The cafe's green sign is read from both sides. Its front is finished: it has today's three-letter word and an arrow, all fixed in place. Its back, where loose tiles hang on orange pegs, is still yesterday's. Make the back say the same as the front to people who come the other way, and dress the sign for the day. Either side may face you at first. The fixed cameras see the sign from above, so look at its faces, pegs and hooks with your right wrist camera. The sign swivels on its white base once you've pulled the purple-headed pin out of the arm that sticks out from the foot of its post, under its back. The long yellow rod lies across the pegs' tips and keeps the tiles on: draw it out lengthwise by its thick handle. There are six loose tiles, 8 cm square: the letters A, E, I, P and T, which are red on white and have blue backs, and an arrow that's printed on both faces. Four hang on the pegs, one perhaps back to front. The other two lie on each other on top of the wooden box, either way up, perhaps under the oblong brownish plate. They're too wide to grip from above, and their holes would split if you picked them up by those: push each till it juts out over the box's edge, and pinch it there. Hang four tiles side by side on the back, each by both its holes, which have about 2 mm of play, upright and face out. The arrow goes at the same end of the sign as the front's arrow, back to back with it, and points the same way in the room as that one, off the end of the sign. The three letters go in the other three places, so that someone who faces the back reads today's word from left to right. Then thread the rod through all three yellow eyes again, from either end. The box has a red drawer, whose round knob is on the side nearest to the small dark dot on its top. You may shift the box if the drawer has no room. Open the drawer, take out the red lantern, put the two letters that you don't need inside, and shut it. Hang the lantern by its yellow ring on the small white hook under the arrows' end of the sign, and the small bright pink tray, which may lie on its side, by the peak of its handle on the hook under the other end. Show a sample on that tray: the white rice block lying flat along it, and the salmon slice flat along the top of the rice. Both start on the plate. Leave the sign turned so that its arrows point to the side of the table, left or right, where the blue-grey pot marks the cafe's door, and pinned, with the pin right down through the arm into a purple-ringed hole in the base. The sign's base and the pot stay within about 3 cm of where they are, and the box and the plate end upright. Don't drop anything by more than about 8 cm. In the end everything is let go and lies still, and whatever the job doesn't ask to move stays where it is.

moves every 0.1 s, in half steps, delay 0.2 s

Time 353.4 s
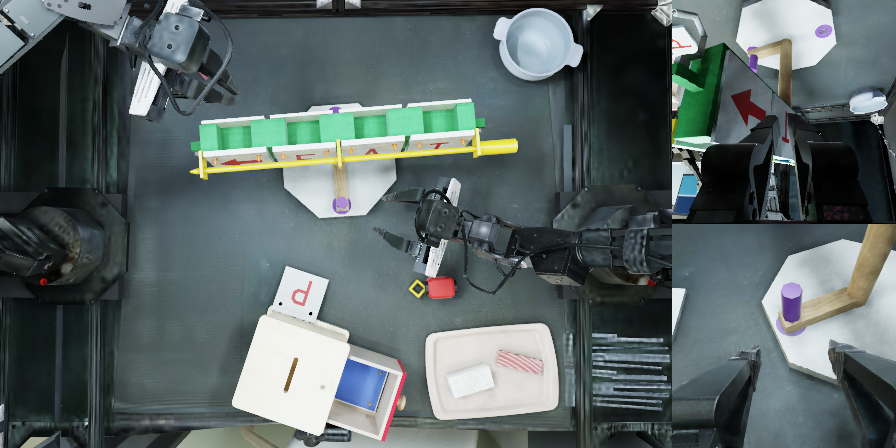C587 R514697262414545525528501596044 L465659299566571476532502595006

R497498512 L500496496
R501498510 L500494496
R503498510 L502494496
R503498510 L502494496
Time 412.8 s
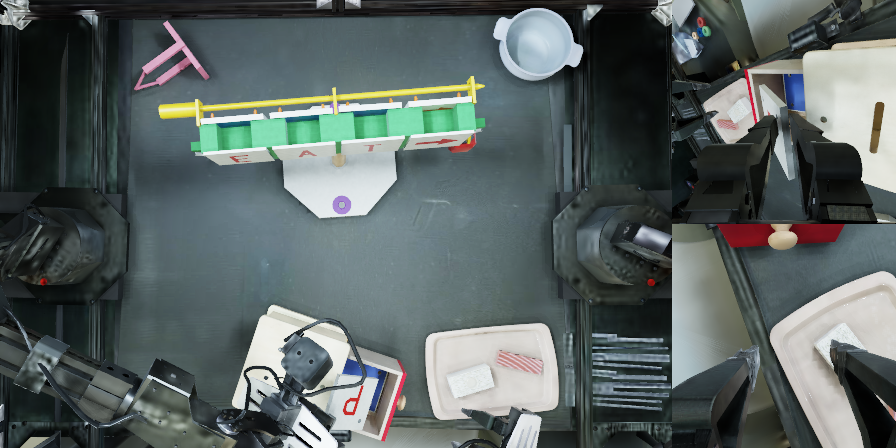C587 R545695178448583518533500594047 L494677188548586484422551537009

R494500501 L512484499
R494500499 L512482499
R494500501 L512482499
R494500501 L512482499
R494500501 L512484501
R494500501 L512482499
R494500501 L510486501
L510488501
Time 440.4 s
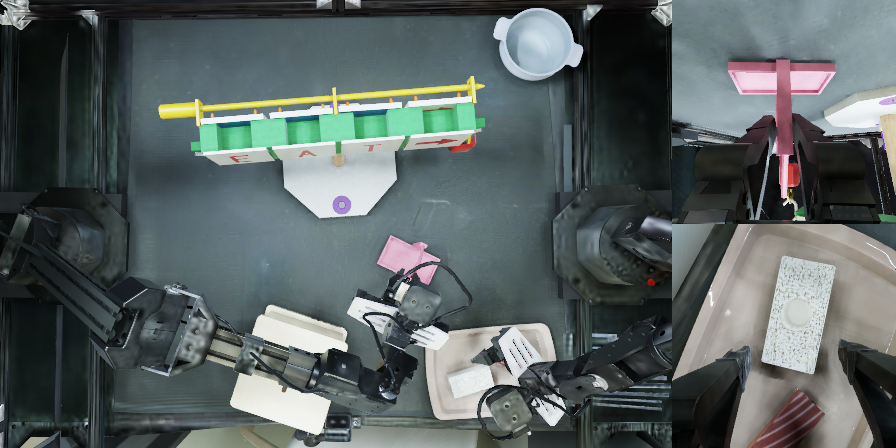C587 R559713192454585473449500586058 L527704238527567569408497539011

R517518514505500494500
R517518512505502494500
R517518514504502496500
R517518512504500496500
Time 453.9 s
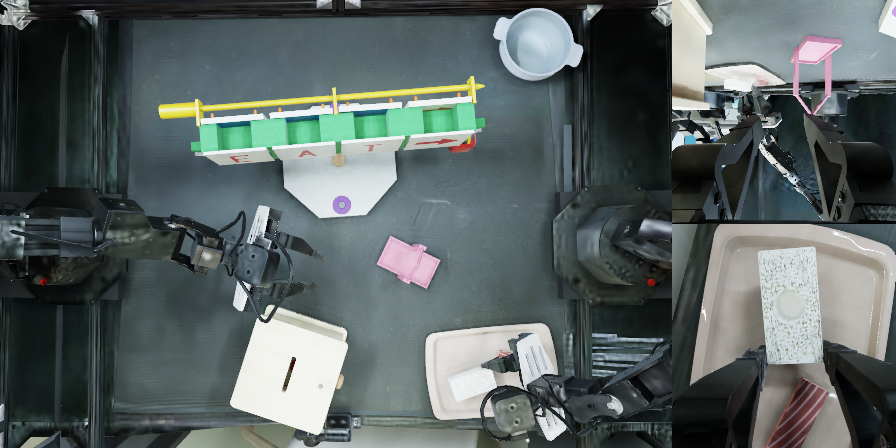C587 R560708193450585486471498596035 L492688239587543476526501597034

R453488624500568500490
R460500633500570500490
R472504636502570498490
R478506634502570498490
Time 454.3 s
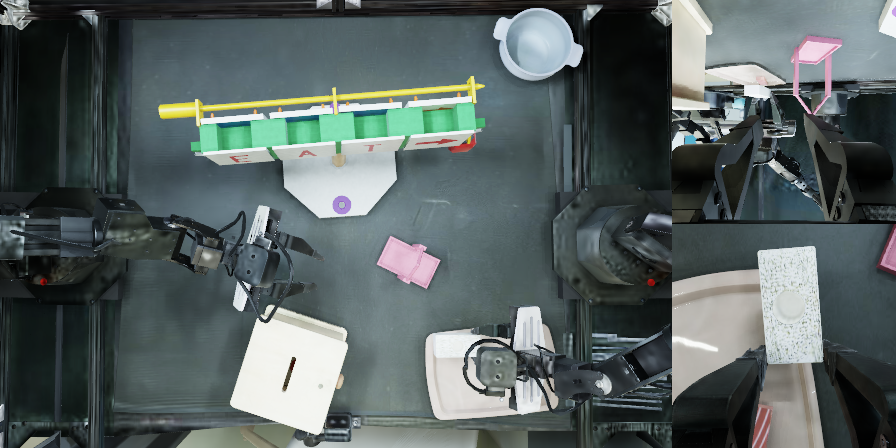C587 R552702211447585504508500600035 L492688239587543476526501597034

R482524597502548498490
R484540557502526498490
R494534521502506498490
R499520510
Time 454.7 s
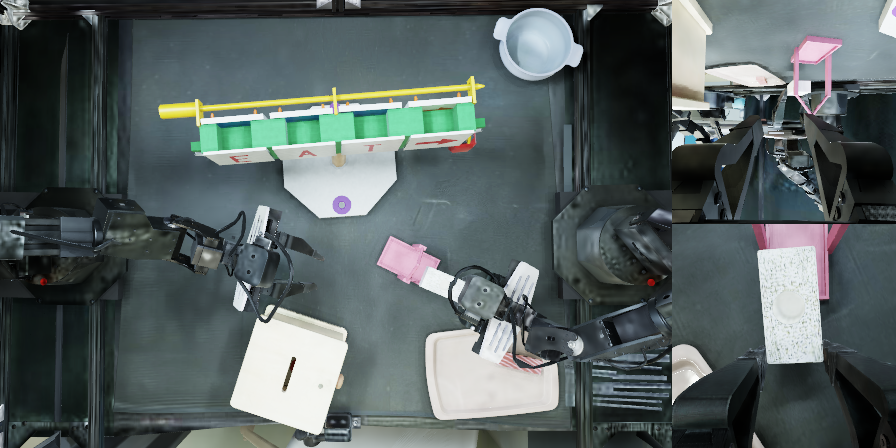C587 R547704231452585523544501590035 L492688239587543476526501597034

R503510506
R503508506
R505508507
R505508507
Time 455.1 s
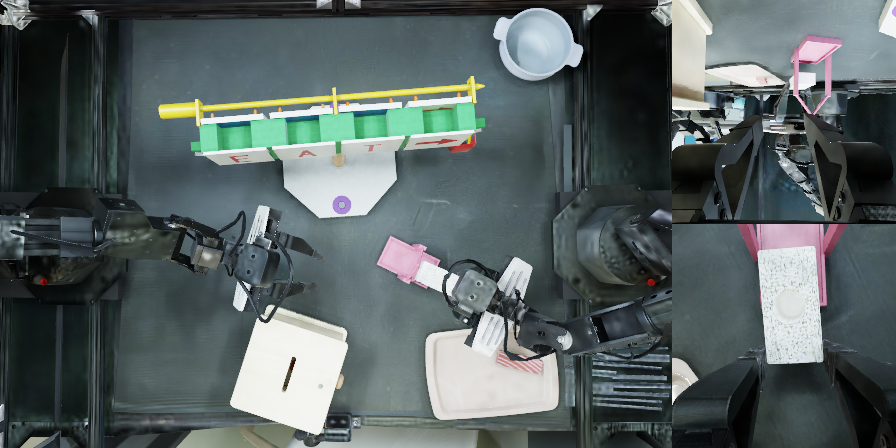C587 R546706232452585523545501589035 L492688239587543476526501597034

R503508506
R506508505
R505508507
R505508507
R506508505
R504506504
R504506504
R504506504
R506508505
R504506504
R504506504
R504504504
R504504504
R504504504
R504506504
R504506504
R504504502
R502504502
R502504502
R489510507500504498490
R477514512498508498490
R462512516498506500490
R454508515
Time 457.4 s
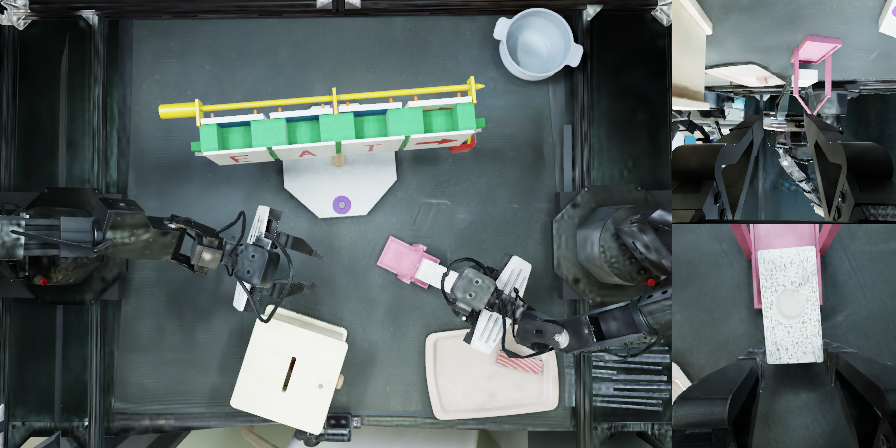C587 R546708233454585524546499589035 L492688239587543476526501597034

R454506513
R461504510
R465502508
R476500503
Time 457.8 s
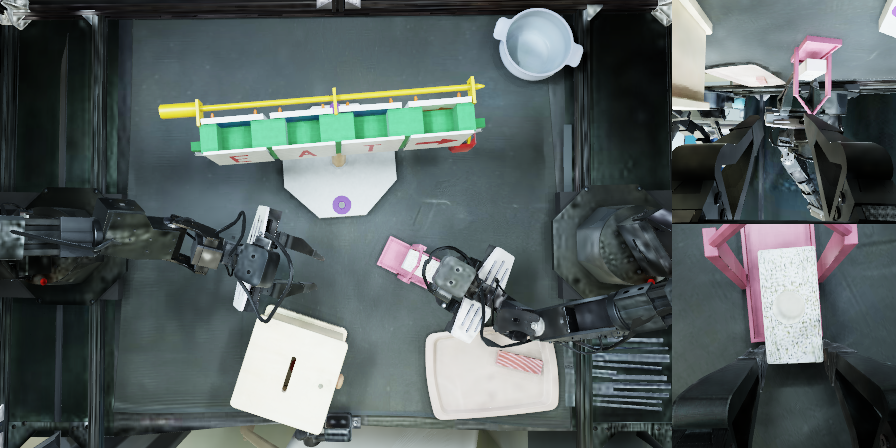C587 R540711237455586525548500588035 L492688239587543476526501597034

R480500502
R480502500
R478504502
R480508502
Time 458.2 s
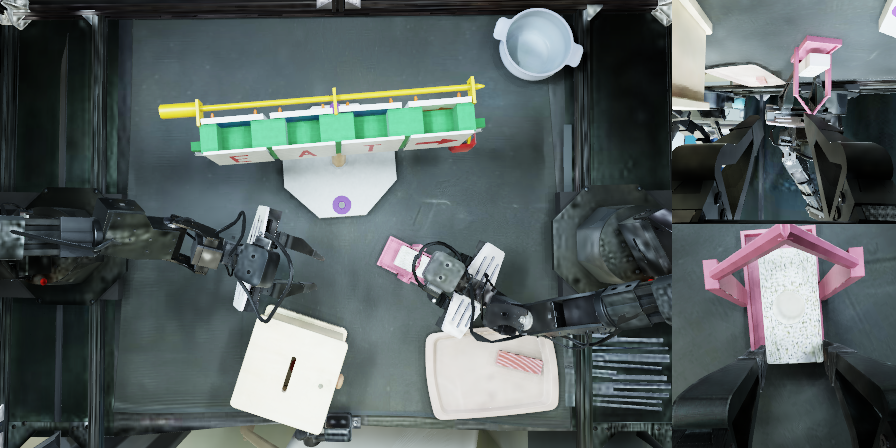C587 R538711238455586525548500588035 L492688239587543476526501597034

R482510500
R486508499
R488502499
R490498497
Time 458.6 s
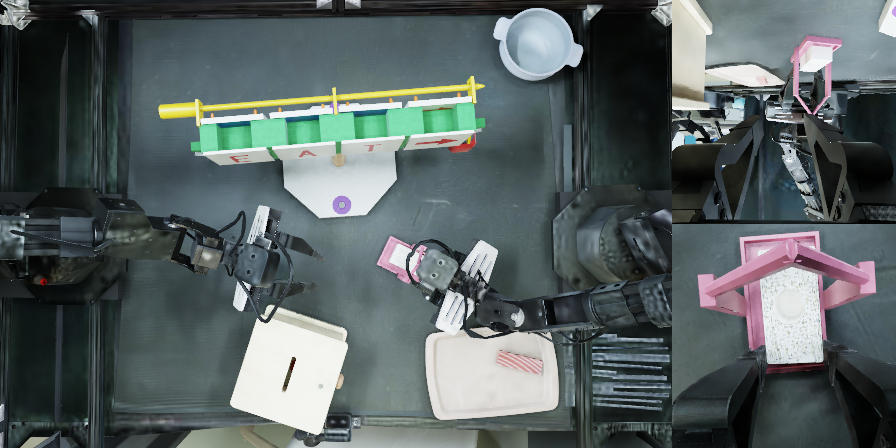C587 R536714239455586525548499588035 L492688239587543476526501597034

R492496497
R494498497
R494498497
R494498497
R494498497
R494498497
R492496497
R494496497
R496498500
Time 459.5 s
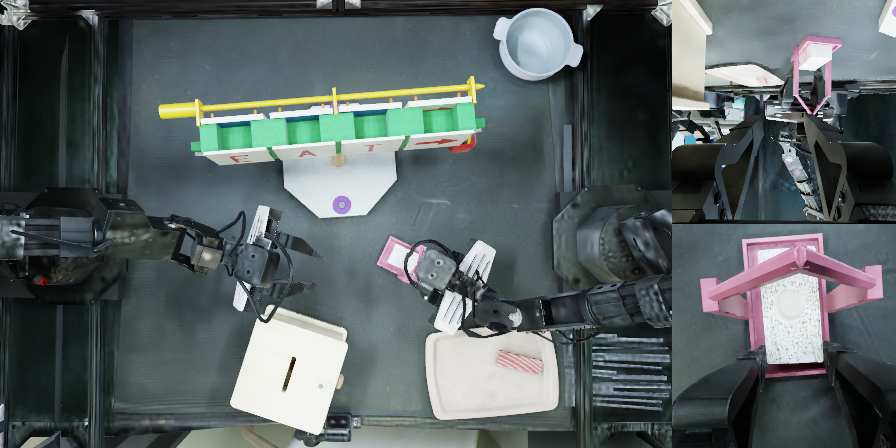C587 R535714239454586525547500588035 L492688239587543476526501597034

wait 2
R500498502500502500514
R498498500500500500511
R498498500500500500509
hold
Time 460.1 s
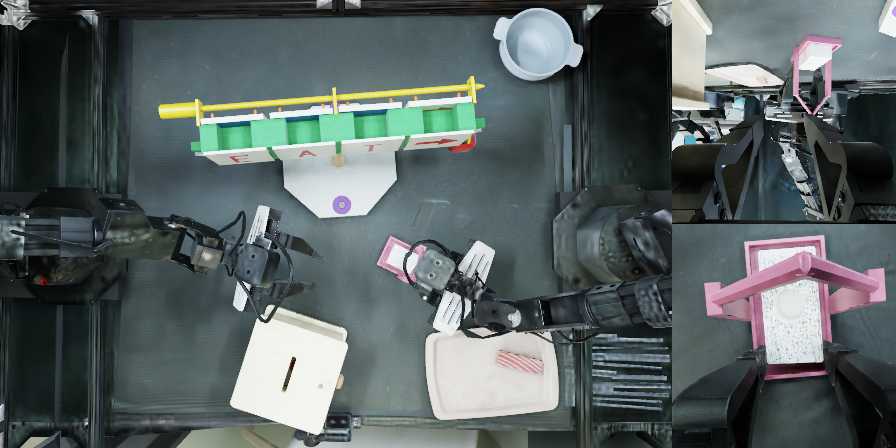C587 R535714239454586524548500588040 L492688239587543476526501597034

hold
hold
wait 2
R507480495
R517464492
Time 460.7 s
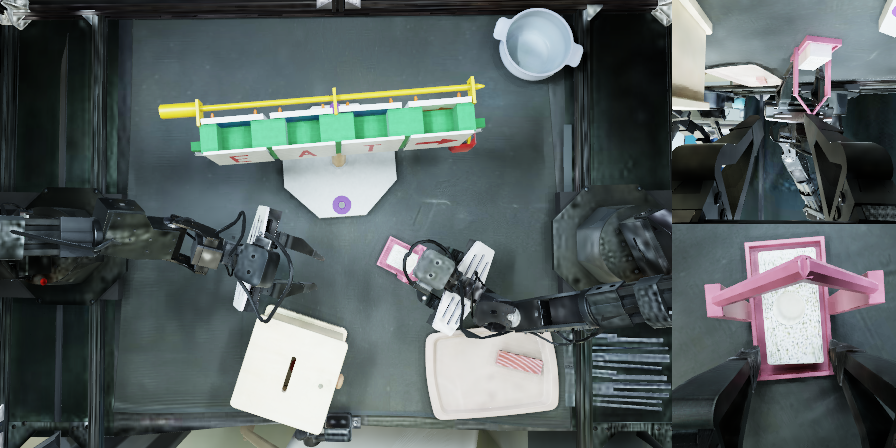C587 R534714238455586524548501588045 L492688239587543476526501597034

R530444485
R541436476
R561450452502498498500
R577468436503496494500
